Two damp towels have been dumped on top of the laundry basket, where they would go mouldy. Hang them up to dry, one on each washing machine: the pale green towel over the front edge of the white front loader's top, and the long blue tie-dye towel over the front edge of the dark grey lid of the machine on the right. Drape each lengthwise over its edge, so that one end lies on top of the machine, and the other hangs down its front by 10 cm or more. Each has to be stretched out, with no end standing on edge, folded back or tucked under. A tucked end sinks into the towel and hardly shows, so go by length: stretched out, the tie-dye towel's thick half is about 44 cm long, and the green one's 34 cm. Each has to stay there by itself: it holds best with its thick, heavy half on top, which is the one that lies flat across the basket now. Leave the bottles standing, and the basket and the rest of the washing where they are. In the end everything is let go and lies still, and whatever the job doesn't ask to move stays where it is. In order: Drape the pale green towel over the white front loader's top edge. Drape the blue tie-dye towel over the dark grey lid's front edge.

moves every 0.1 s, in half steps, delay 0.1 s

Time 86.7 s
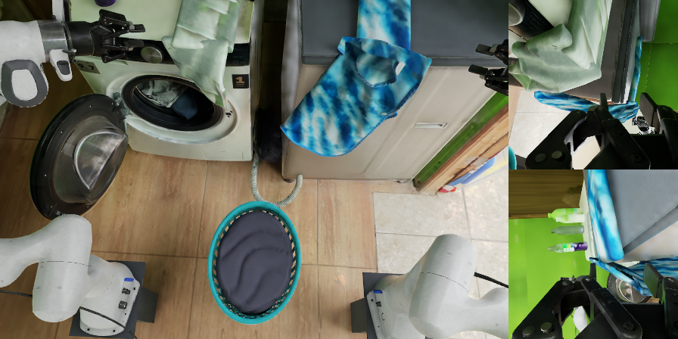C567 R629677394420523556517597484057e689717252 L434681418586534539531406514042e312703306

done
